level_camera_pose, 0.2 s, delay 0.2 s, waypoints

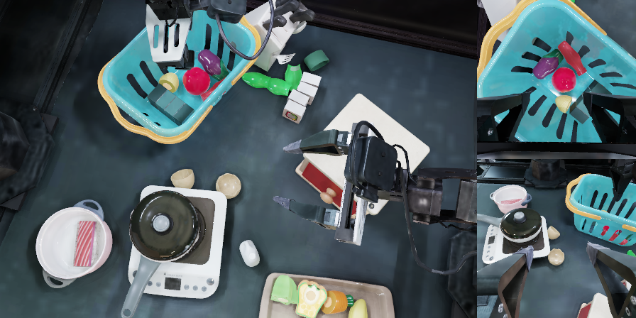R 64 505 127, -90 38 22, 22 -5 97, 62. L -86 562 361, 17 98 12, 0 12 -99, 62. Camera 706, 0 96 28, 100 0 0
R516626282410538522522495597062 L478640340517598512500512401062

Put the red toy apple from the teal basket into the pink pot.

R516626282410538523523495597062 L477656339517598511491512401062
